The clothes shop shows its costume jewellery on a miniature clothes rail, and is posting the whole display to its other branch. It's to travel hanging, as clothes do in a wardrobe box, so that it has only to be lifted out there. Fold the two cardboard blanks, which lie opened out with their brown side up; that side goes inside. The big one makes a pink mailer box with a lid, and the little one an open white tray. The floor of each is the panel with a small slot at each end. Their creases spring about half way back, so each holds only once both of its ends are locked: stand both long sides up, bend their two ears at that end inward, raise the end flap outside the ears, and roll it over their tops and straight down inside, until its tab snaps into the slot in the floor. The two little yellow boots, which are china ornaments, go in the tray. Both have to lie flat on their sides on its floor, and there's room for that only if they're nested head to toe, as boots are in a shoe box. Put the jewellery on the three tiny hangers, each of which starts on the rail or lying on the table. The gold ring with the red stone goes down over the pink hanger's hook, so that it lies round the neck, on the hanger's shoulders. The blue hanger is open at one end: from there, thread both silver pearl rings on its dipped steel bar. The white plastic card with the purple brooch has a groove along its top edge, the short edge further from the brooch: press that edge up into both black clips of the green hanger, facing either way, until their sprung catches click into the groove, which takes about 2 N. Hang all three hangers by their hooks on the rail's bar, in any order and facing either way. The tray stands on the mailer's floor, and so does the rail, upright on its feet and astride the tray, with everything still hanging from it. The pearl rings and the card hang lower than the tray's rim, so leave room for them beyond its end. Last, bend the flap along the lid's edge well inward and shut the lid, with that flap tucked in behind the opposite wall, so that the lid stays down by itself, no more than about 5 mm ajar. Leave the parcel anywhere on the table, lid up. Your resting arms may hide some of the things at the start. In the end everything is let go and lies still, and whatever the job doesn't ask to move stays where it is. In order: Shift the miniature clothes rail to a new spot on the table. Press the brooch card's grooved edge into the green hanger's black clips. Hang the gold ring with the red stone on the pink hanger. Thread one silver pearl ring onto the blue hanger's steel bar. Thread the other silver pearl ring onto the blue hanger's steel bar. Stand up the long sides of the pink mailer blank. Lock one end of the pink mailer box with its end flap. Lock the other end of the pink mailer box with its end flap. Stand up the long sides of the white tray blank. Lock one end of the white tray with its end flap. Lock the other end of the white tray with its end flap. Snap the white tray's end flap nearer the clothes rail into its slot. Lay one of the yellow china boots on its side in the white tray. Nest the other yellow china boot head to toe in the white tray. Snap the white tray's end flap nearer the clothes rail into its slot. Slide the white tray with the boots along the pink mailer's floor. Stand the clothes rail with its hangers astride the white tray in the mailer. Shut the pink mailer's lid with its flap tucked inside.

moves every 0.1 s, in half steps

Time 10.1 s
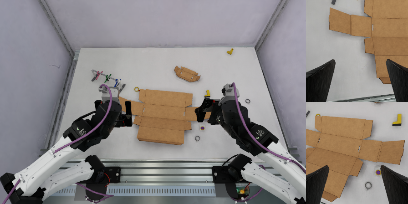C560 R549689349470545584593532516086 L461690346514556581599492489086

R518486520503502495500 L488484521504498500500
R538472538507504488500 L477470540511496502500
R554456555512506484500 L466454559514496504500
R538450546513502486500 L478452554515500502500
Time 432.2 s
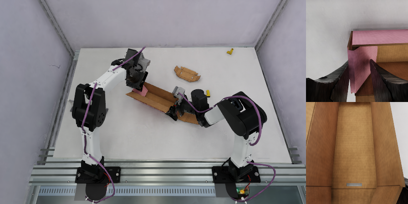C560 R511734377417534543546500589080 L475725399525590536588495453029

R499498502500502500492 L490510506506498510491
R499498502500502500492 L490512506506498510494
R501498503502502501493 L490512506505498507491
R502498504502502501495 L490510506504498505494
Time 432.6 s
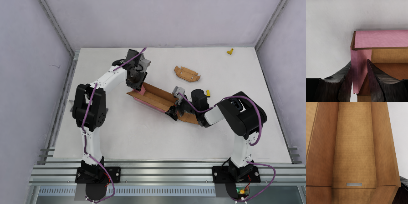C560 R511734377417534543546500589078 L474726399521590537588498453020

R502498504502502501494 L490510506502498504491
R501498503502502501494 L493508505503498502494
R499498502502500501505 L493508505502500501492
L495508504502500501495
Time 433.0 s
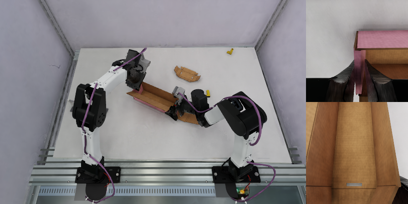C560 R511734377417534543546500589078 L473726400520590538588500453013

L495508504501500498487
L496508502500500500488
L498508503501500498492
L499508502501500498492
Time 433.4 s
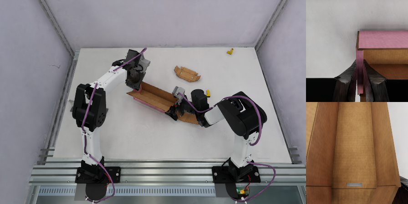C560 R511734377417534543546500589078 L473726400519590538588501453008

L499508502501500498492
L499508502
L499506502
L499506502
L499508502
L499506502
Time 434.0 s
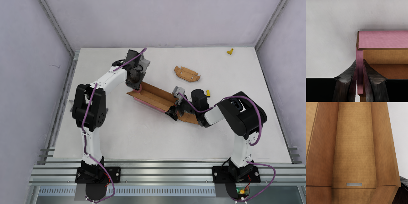C560 R512734377417534543546500589078 L473726400520590539588501453008

L499506502
L499506502
L499506502
L497508501
L499506502
L499506502
L499506502
L499508502
R499498502500500500514 L499506502
R499498502500500500508 L499506502
R499498502500500500507 L499506502
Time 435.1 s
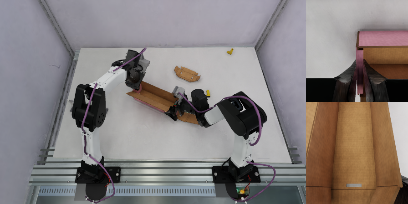C560 R511734377416533544546500589084 L473726400520590539588501453008

L499506502
L499506502
L499506502
R510492494497500494500 L499506502
R518480490494500487500 L499506502
R527470486491500481500 L499506502
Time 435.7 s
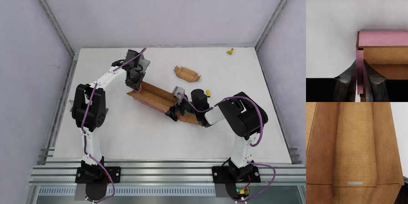C560 R512734376417536543546502589084 L473726400520590539588501453008

R531456486492498479500 L499506502
R536462486494498483500 L497506501
R539480485493500484500 L497506501
R539498481493500489500 L497506501
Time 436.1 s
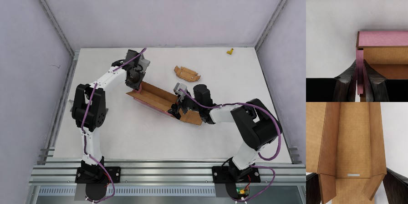C560 R515727375419540543546499589084 L473726400520590539588501452008

R529504482493498492500 L498506499
R526502483495498493500 L497506501
R527502481496498495500 L498506499
R528500479 L498506499
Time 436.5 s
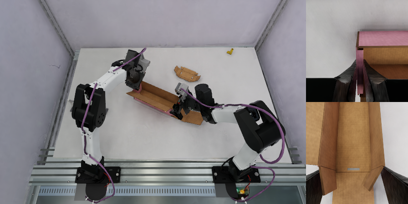C560 R518727374420543542547500588084 L473726400521590539588500453008

R529498478 L498506499
R527496478 L498506499
R521496480 L498506499
R515498483499494497500 L498506499
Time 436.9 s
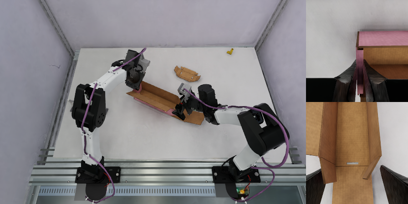C560 R521726373421544543548500588085 L473726400521590539588500453008

R510502483498494496500 L498506499
R509504484498494496500 L498506499
R507502483497496498500 L498506499
R506500485 L498506499
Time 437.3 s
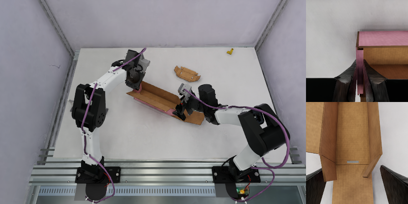C560 R521726373421544543547500588085 L473726400521590539588500453008

R505500487 L498506499
R503502490 L498506499
R504504493 L498506499
R502504497 L498506499
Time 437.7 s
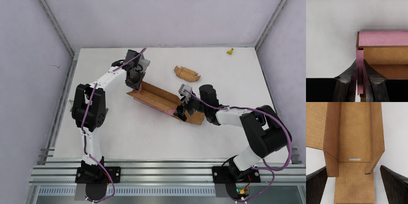C560 R522726371421545541546500589085 L473726400521590539588500453008

L498506499
L498506499
L498506499
L498506499
L498506499
L498506499
L498506499
L498506499
L498506499
L498506499
R500498500 L497506498
R504498498 L498506499
R503498499502500501488 L498506499
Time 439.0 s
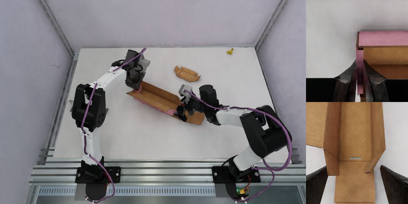C560 R522726371421545541546501589083 L473726400521590539588500452008

R501498498502500501488 L498506499
R501502498500500500478 L498506499
R499502497500500500486 L498506499
R499502497500500500480 L498506499
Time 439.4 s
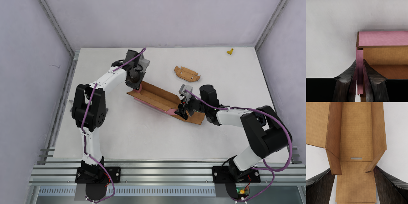C560 R522726371420545541546501589062 L473726400521589540588500453008

R499502502500500500488 L498506496
R497502501501500498481 L498506496
R496502502501500498488 L498506496
R493502505501500498484 L498506496
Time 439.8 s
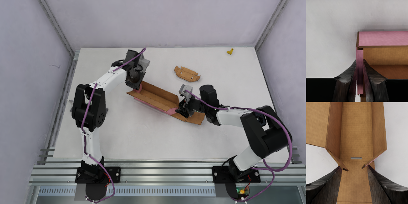C560 R522726371420545540546501589040 L473726401521589540588500452008

R489502507500500500491 L498506496
R486502508500500500487 L498506496
R486500513500502500492 L498506496
R476500518501502498494 L498506496
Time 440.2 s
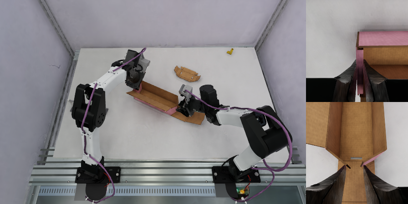C560 R522726371420545540546501589028 L473726401521589540588500452008

R468500523 L498506496
R469500521 L498506496
R475498520 L498506496
R496492507 L499506495
